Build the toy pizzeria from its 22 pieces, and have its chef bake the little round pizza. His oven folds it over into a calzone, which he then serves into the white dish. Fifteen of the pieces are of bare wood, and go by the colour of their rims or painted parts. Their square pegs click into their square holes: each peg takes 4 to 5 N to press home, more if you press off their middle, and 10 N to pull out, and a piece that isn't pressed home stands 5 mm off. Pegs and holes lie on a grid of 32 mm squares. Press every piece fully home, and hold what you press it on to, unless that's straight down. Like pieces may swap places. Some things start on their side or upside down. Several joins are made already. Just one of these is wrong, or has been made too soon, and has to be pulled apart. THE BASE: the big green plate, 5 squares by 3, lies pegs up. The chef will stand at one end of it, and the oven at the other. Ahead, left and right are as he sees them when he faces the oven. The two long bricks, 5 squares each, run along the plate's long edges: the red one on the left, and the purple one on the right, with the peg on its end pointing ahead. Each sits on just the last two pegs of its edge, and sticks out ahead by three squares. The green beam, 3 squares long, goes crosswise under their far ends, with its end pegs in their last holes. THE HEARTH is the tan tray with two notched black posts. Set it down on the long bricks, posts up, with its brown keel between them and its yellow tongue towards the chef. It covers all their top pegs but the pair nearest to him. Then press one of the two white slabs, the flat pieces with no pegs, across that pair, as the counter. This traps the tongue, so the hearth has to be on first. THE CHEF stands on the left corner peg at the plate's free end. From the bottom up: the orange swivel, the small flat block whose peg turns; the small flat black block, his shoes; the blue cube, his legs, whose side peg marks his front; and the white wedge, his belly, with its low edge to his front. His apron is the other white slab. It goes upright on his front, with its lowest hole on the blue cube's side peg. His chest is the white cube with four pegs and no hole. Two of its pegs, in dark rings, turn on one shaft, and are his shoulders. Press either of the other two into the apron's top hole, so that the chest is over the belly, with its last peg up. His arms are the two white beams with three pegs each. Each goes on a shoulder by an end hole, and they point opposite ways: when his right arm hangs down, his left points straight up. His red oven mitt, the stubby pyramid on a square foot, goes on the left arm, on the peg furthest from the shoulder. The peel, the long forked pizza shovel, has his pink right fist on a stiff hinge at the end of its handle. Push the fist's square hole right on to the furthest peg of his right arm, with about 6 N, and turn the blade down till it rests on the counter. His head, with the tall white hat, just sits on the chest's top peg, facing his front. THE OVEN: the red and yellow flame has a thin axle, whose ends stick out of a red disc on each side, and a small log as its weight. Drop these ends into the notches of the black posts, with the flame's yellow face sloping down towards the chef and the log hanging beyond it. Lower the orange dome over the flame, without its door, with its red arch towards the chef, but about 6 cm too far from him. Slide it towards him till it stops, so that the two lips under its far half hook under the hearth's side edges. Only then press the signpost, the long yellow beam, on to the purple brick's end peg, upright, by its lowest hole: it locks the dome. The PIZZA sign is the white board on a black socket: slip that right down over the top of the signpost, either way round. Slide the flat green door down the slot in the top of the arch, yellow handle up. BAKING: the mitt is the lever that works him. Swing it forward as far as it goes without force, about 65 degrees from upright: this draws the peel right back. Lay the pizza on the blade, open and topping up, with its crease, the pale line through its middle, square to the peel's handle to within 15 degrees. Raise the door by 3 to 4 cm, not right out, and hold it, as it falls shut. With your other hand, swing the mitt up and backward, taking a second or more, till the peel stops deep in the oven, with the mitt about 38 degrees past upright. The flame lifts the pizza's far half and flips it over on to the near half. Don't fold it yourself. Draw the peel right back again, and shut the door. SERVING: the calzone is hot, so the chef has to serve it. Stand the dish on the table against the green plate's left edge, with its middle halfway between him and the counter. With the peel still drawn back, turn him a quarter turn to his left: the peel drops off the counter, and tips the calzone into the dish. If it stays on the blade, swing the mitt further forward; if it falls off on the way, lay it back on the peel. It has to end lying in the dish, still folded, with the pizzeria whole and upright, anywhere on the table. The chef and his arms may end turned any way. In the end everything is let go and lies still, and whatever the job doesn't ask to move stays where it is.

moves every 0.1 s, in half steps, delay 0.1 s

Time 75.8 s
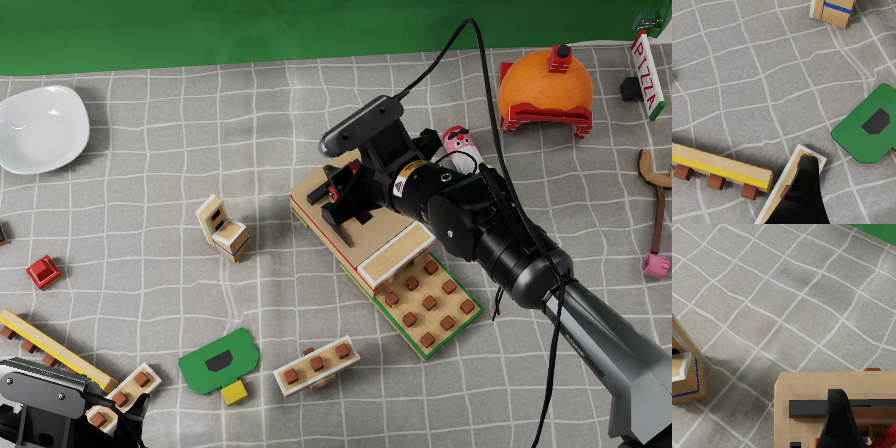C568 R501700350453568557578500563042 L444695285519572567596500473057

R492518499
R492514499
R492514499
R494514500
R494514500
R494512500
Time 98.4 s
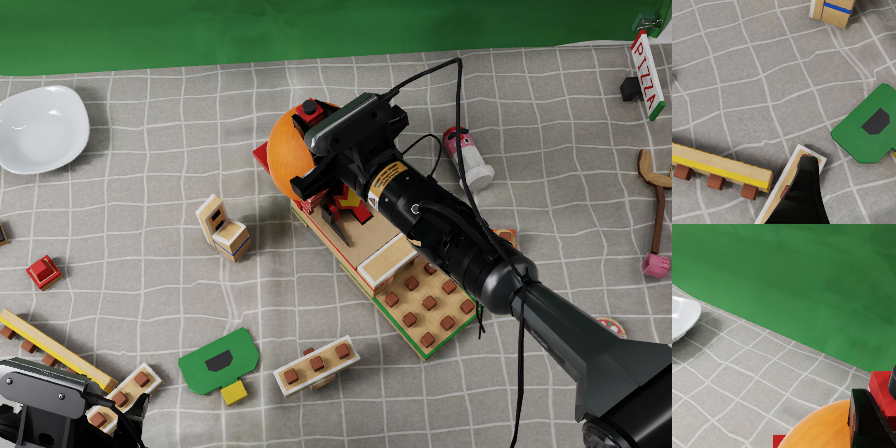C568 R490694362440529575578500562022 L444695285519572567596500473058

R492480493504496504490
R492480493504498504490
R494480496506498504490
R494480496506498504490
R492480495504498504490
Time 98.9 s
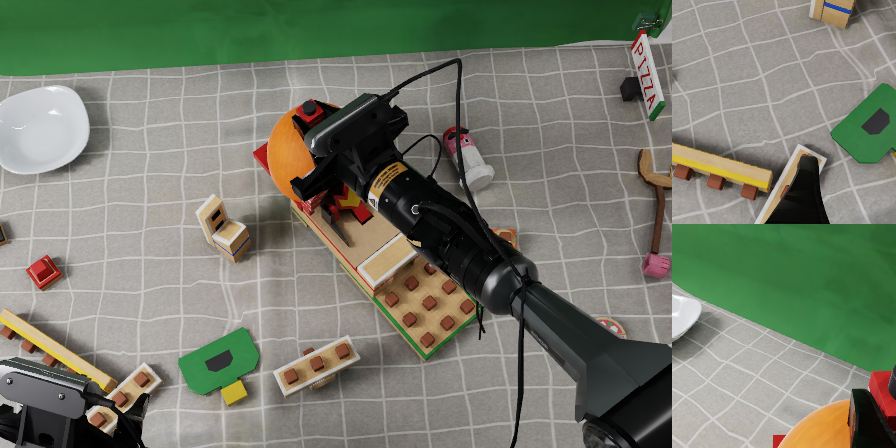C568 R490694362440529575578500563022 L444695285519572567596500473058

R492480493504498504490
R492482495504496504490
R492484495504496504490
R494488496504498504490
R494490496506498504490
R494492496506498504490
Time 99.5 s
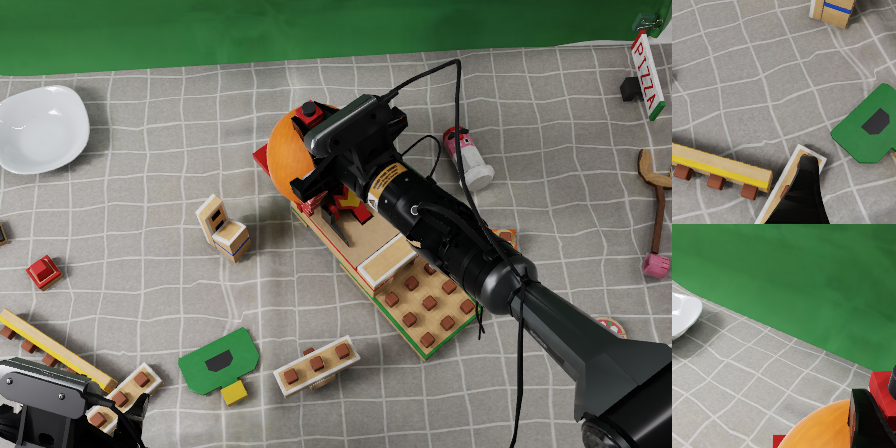C568 R490695361440529575578500563022 L444695285519572567596500473058

R494494496506498504490
R494496496504498504490
R494496496504498504490
R494494496504498504490
R496492498506498504490
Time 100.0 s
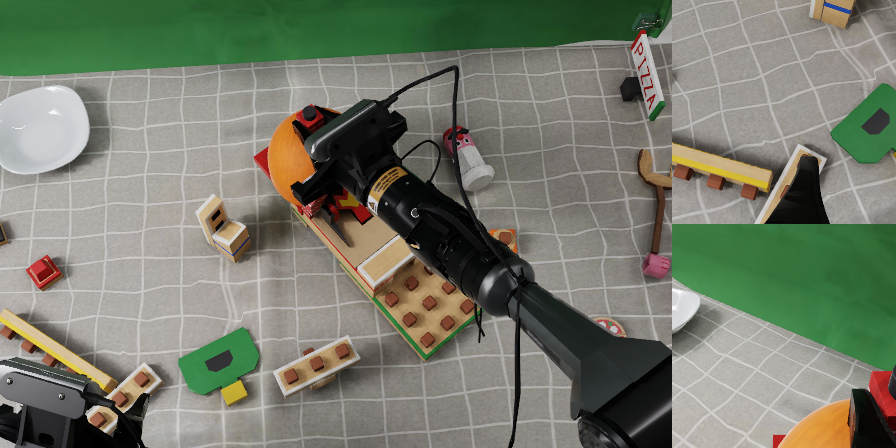C568 R490697362440529575578500563022 L444695285519572567596500473058

R496492498506498504490
R496490498506498504490
R498490498504498504490
R498494498504498504490
R498496498
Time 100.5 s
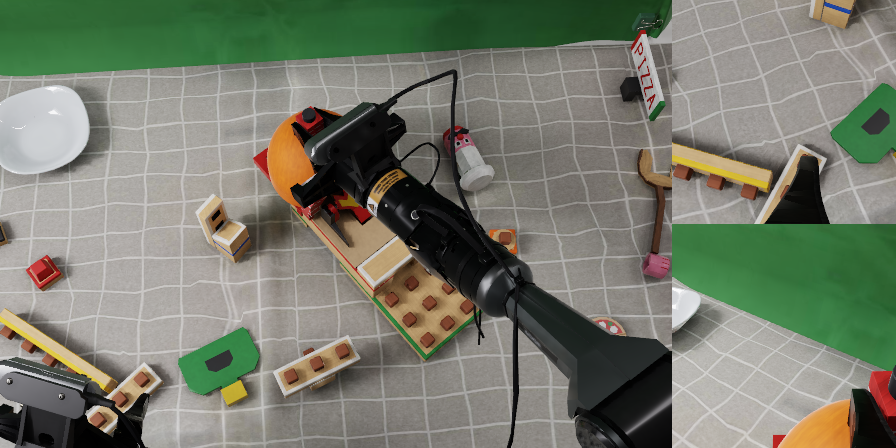C568 R490698362440528575578499563022 L444695285519572567596500473058

R498498498
hold
hold
hold
R498498496
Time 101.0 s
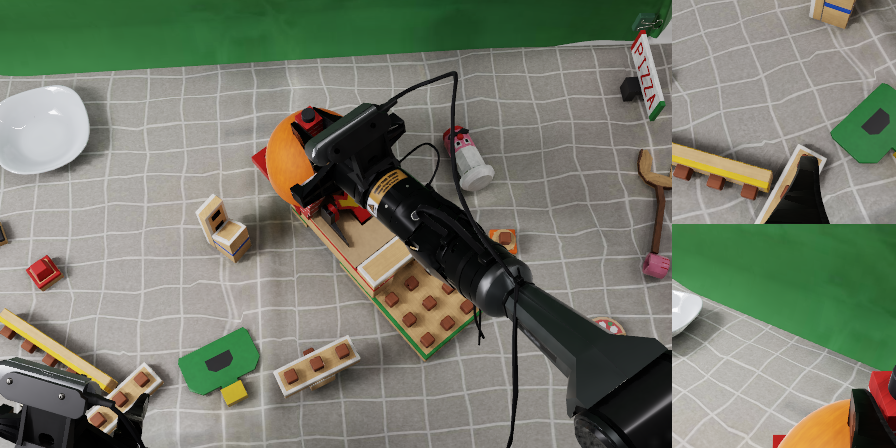C568 R489698362439527575577500563022 L444695285519572567596500473058

hold
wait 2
R500500500
R502502502
R506502494
R513502485
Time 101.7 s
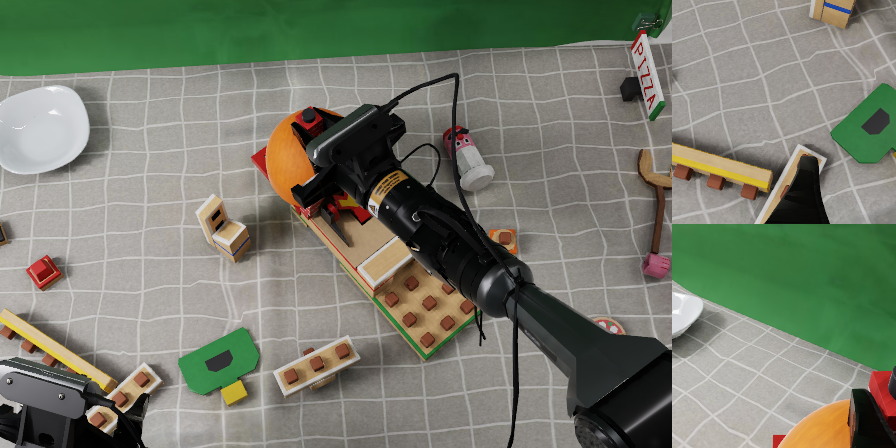C568 R489698362439526575577500564022 L444695285519572567596500473058

R518502477
R522504474
R524504476
R524504476
R524504476
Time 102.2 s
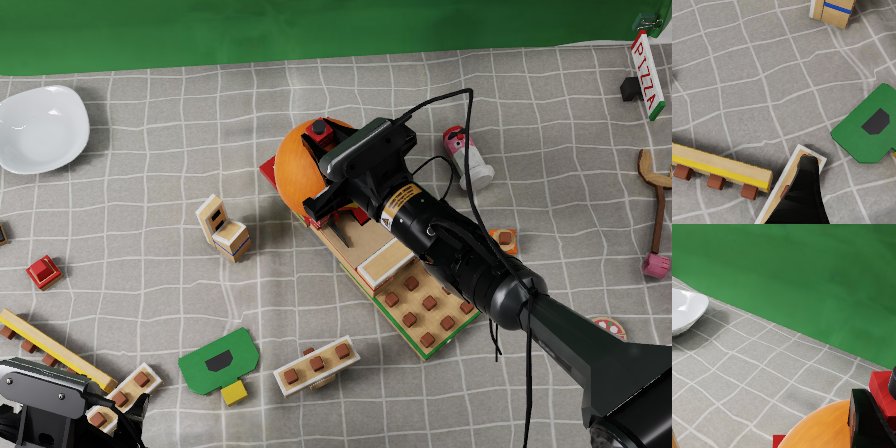C568 R493698357438525574577500564022 L444695285519572567596500473058

R524504474
R522504474
R522504474
R520504477
R519504481
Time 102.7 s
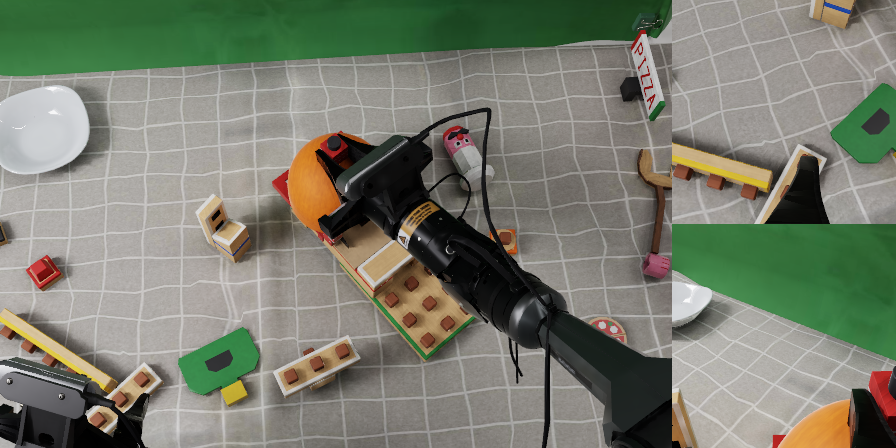C568 R497698352438525574577500564022 L444695285519572567596500473058

R517504483
R515504483
R511504489
R511504489
R513504487
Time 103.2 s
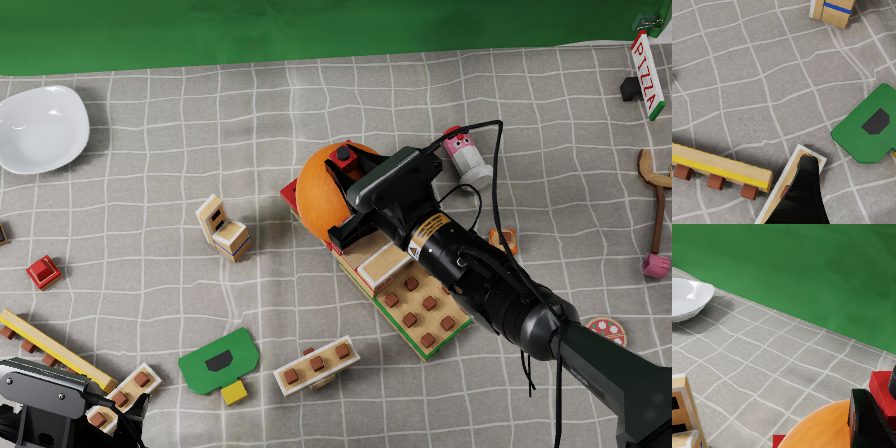C568 R499698350438525574577500564022 L444695285519572567596500473058

R511504489
R509504493
R506504496
R504504496
R504504496
R502504500
R500504502
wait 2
R502502502
R502502504
R502504502
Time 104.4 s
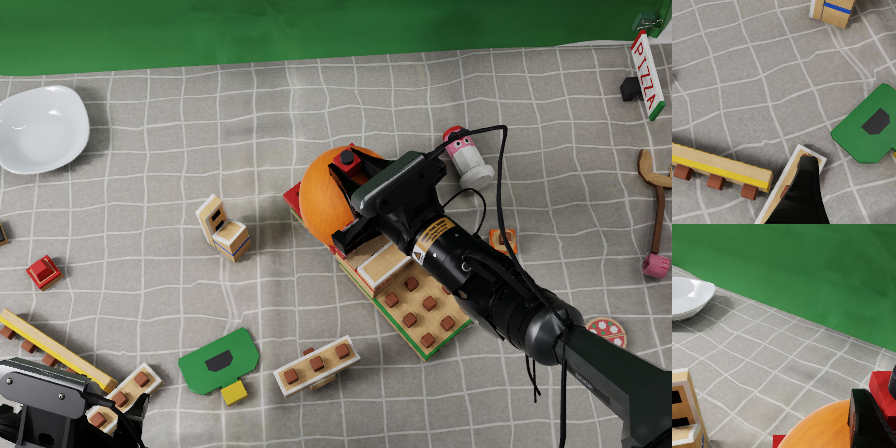C568 R500698349438525574577500564022 L444695285519572567596500473058

hold
hold
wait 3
R502502502498500498519
R502502502498500498519
R500500500500500500512
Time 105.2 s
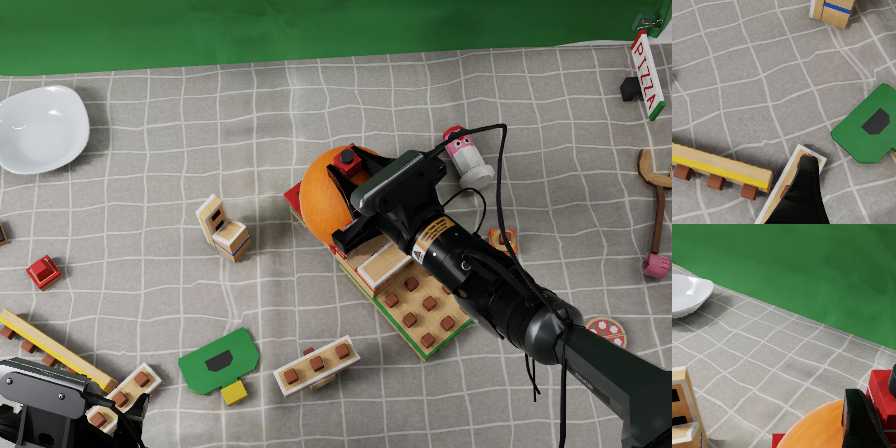C568 R500698349438526574577500564033 L444695285519572567596500473058

hold
R498496500
R498496500
R511492485 L496502500496496498500
R524488470 L492504501492490493500
R539482457500502498500 L484508501485480491500
R550476452 L476510500479472488500
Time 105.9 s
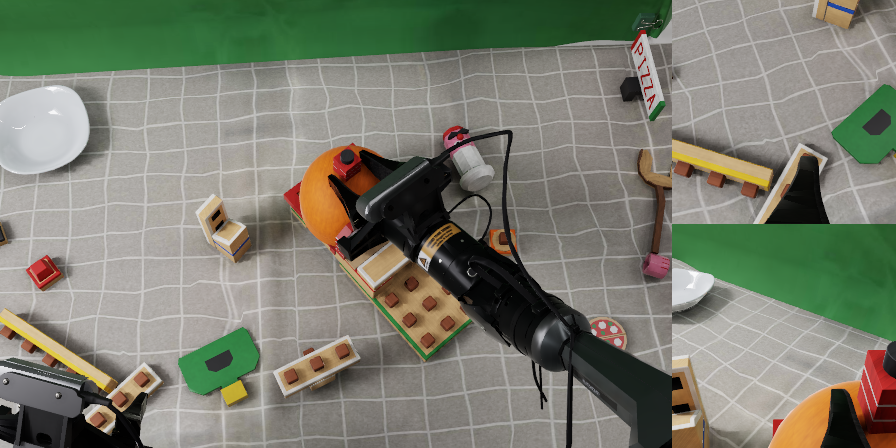C568 R503698345439528574577500564040 L443695285518572567597496477058

R563468461497510490500 L472514500475470488500
R576466470491516483500 L470516500475470488500
R570474479491516483500 L476514498481476491500
R572482473485516483500 L476512498482476493500
R573488463481514481500 L474510498482474493500
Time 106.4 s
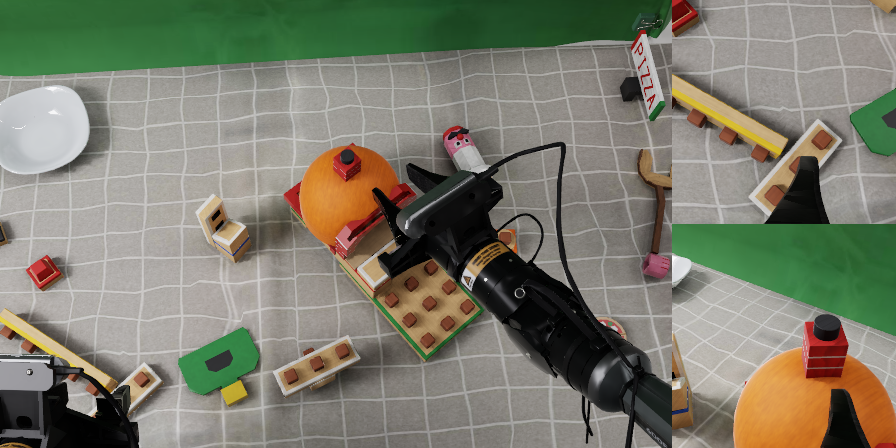C568 R516692339448535578582496557040 L438697285512580559599487497058

R573488457481514481500 L474510498482474493500
R570490447479510482500 L472510498482474495500
R565494439477506484500 L472510498482474495500
R561496434475504486500 L472510498482474495500
R557500430477502488500 L472510496484472495500
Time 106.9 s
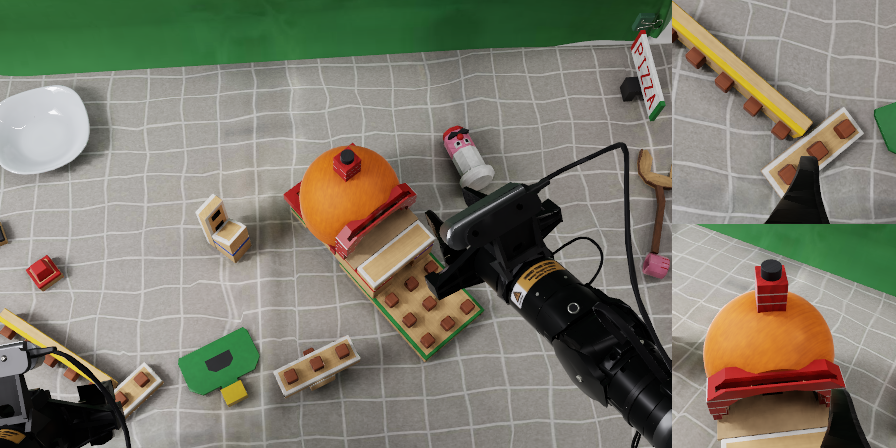C568 R529688329459552575585493552040 L433699285506585552597483517058

R556504424477500490500 L470510496484472497500
R554504424477500490500 L470508496484472497500
R557508428479500490500 L470508500482472497500
R561510430480500493500 L472510504482472497500
R563512432482500495500 L472510504482472497500
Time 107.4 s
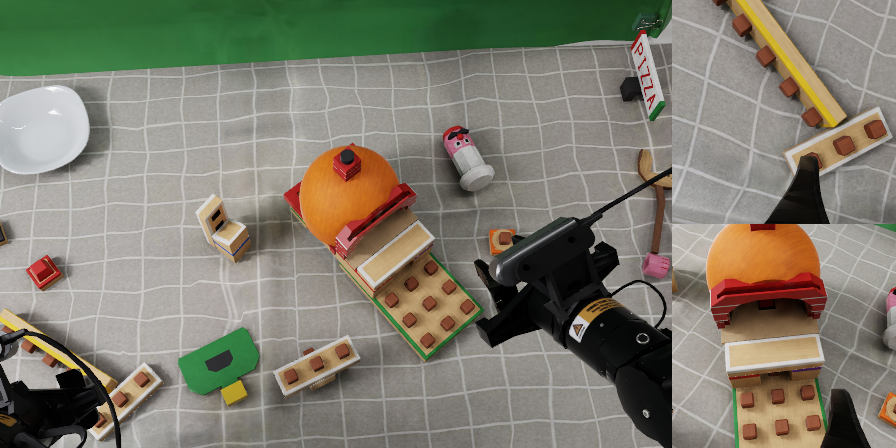C568 R540687316462563568585495552040 L429701285500590544592482535058

R565516437484504497500 L471512508482472495500
R569520439486506497500 L473512512482474495500
R568522443488508497500 L475514514482474495500
R570524445492510499500 L476518520480474495500
R568526447494512500500 L476522524478474494500
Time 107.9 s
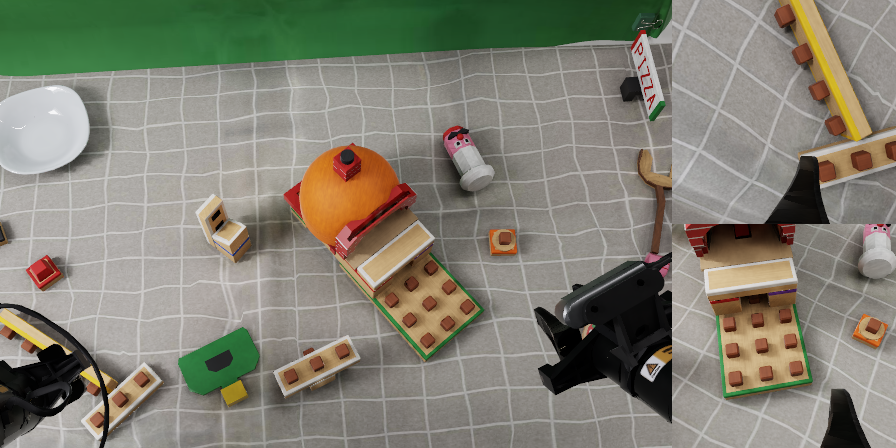C568 R556690303467570563588498548040 L424703289497595533582483555058

R564524451496510500500 L478522524478476494500
R552524454496510502500 L478532530477474492500
R543522455498508502500 L475540536473470492500
R524516468498506502500 L475550540469466492500
R509510481 L475552536470466494500
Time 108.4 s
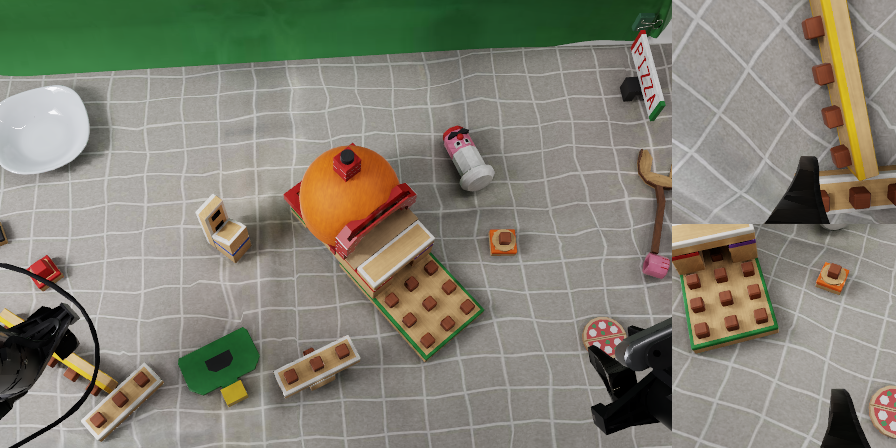C568 R567694295472570565592499540040 L420710297499599516568489572058

R501506492 L480538523478476496500
R498506494 L483534515480480499500
R498506494 L485532511482484499500
R498506494 L485530511484484499500
R498504494 L487526507486486499500
